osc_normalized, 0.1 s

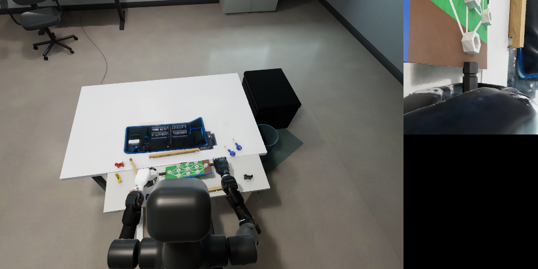R 503 -161 66, 41 42 -81, 84 17 51, 11, tips -33 91 166, -35 129 176, -33 94 115, -52 94 112, -70 99 108. L 431 184 89, 45 -55 -70, 88 14 45, 34, tips 3 89 164, 5 145 178, 14 99 111, 32 102 111, 50 107 111. Camera -87 -48 1237, 57 -3 -82, -3 -100 2

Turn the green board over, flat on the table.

[-0.018, 0.000, -0.020, 0.028, -0.127, 0.005, 0.92, 0.001, 0.006, -0.002, 0.000, 0.000, 0.000, 0.000, 0.000, 0.000, 0.000, 0.000, 0.000, 0.000, 0.000, 0.000, -0.029, -0.011, -0.054, -0.026, 0.171, -0.006, 0.09, 0.000, 0.000, 0.000, 0.000, 0.000, 0.000, 0.000, 0.000, 0.000, 0.000, 0.000, 0.000, 0.000, 0.000, 0.000]
